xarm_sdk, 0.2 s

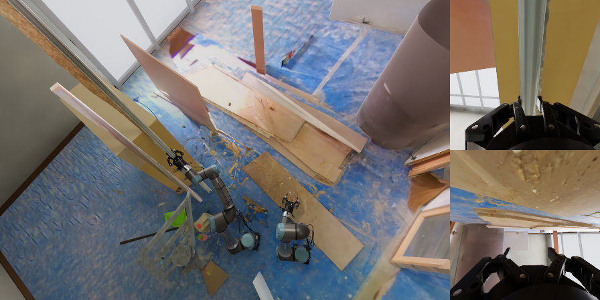R 471 -75 223, 98 -10 -19, 10 100 -1, 88. L 462 869 911, 51 84 18, -85 52 1, 39. Camera -1 7 2595, 30 25 -92, 25 -95 -17
right.set_servo_cartesian([470.7, -75.2, 222.8, -177.4, 79.0, 177.1])
right.set_gripper_position(850)
left.set_servo_cartesian([462.4, 869.5, 910.9, 2.0, 79.9, 60.7])
left.set_gripper_position(379)

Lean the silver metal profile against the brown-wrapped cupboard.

right.set_servo_cartesian([470.7, -75.3, 222.8, -177.5, 79.0, 177.0])
left.set_servo_cartesian([461.9, 869.0, 908.0, 1.7, 79.9, 60.4])
left.set_gripper_position(2)
